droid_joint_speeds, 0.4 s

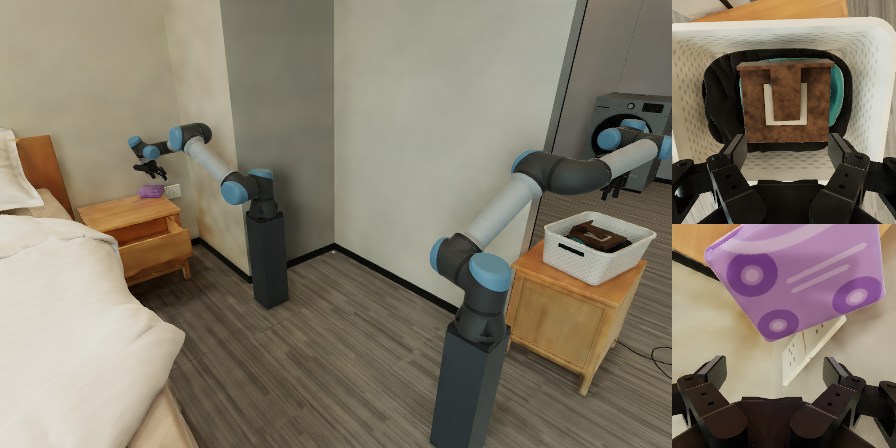R joints -258 -29 48 -115 -115 -104, 213 -1442 564, -39 -19 -90, 43 -90 0, 85. L joints -14 -37 27 -80 -90 -91, -835 666 768, 0 -1 -100, -98 22 -1, 72. Camera 977 1015 1338, -61 -67 -42, -74 67 0

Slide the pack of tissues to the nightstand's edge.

[0.00, 0.00, 0.00, 0.00, 0.00, 0.00, 0.00, 0.00, 0.00, 0.00, 0.00, 0.00, 0.00, 0.15]
